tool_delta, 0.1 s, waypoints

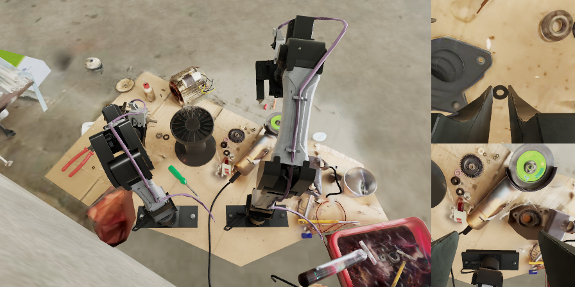R 168 587 463, -2 89 46, 100 1 2, 87. L -304 889 467, 8 89 46, 99 -1 -16, 16. Camera 906, -1 88 47, 100 1 0

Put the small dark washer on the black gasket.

R500500500500500500500 L521494475504509508484
